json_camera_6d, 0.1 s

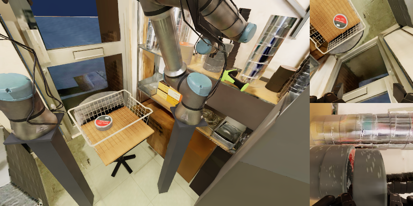R 436 -386 890, 62 -33 71, 17 -83 -54, 51. L -605 -446 590, -17 40 90, -98 6 -21, 88. Camera 395, 10 -78 -61
{"right": {"position": [0.436, -0.386, 0.890], "rotation": [-0.763, -0.455, 0.460, 0.171, -0.827, -0.536], "gripper": 0.051}, "left": {"position": [-0.605, -0.446, 0.590], "rotation": [0.142, 0.915, -0.377, -0.976, 0.065, -0.210], "gripper": 0.088}}

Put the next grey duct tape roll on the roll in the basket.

{"right": {"position": [0.439, -0.407, 0.874], "rotation": [-0.764, -0.450, 0.462, 0.163, -0.827, -0.537], "gripper": 0.012}, "left": {"position": [-0.605, -0.446, 0.590], "rotation": [0.142, 0.915, -0.377, -0.976, 0.065, -0.210], "gripper": 0.088}}
